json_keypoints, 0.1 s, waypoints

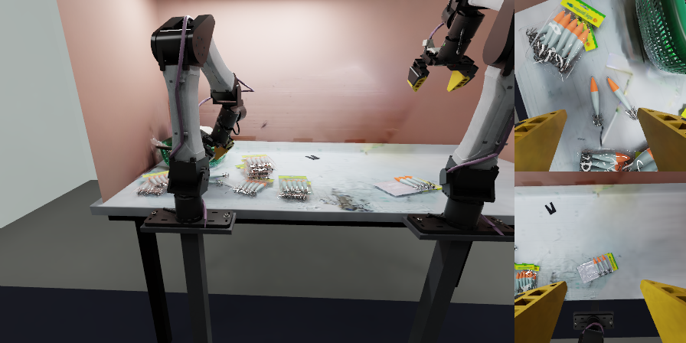R 280 -357 318, 46 -1 -89, 0 -100 2, 94. L 277 322 85, 12 43 -90, 96 -29 -1, 93. Camera -519 126 329, 94 4 -33, 5 -100 0
{"right": {"points": [225.5, -355.6, 424.1, 280.5, -300.1, 316.6, 280.5, -414.5, 318.4]}, "left": {"points": [263.0, 270.8, 192.3, 331.4, 305.7, 84.1, 223.3, 338.7, 85.4]}}

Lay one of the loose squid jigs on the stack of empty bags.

{"right": {"points": [225.5, -355.5, 424.2, 280.5, -299.9, 316.7, 280.5, -414.3, 318.4]}, "left": {"points": [262.4, 276.7, 179.8, 328.7, 317.3, 71.9, 217.2, 342.7, 73.6]}}
